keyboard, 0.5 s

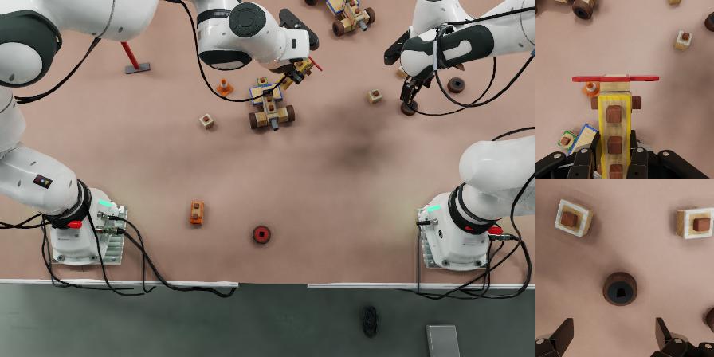R 449 1041 606, 18 97 -18, 70 0 72, 87. L 62 932 614, 30 92 25, 65 0 -76, 31. Camera 1123, 0 95 31, 100 0 0

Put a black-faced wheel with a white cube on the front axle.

L> d1 x31
